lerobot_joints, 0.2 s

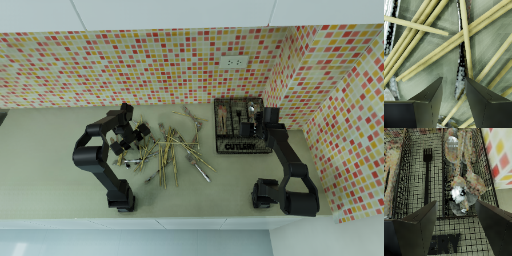R joints -6 66 34 -18 -1 1, 302 -307 92, 63 -4 -77, -10 -99 -3, 45. L joints 0 97 55 -48 0 -40, 271 279 17, -1 -1 -100, 64 -77 0, 25. Camera -192 -15 896, 54 1 -84, -2 -100 -3
{"right_j1.pos": -5.6, "right_j2.pos": 66.0, "right_j3.pos": 33.7, "right_j4.pos": -18.2, "right_j5.pos": -1.3, "right_j6.pos": 1.3, "right_grip.pos": 52, "left_j1.pos": 0.3, "left_j2.pos": 97.3, "left_j3.pos": 54.7, "left_j4.pos": -48.2, "left_j5.pos": 0.4, "left_j6.pos": -39.6, "left_grip.pos": 30}

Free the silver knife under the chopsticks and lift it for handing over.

{"right_j1.pos": -5.6, "right_j2.pos": 66.0, "right_j3.pos": 33.7, "right_j4.pos": -18.2, "right_j5.pos": -1.3, "right_j6.pos": 1.3, "right_grip.pos": 53, "left_j1.pos": -2.0, "left_j2.pos": 99.2, "left_j3.pos": 56.7, "left_j4.pos": -48.4, "left_j5.pos": 0.4, "left_j6.pos": -42.2, "left_grip.pos": 31}
